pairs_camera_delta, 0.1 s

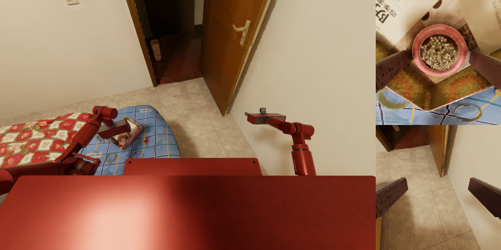R 425 -73 822, 2 -29 96, 100 -1 -2, 94. L -439 98 877, 0 56 83, 93 -30 20, 92. Base. Camera 812, -2 -52 -85

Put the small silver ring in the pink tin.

R: position x=+0 y=+0 z=+0 rotation rx=+0.0 ry=+0.1 rz=+0.0 | L: grip=+2 | base forward=+0 left=+0 turn_left=+0.0
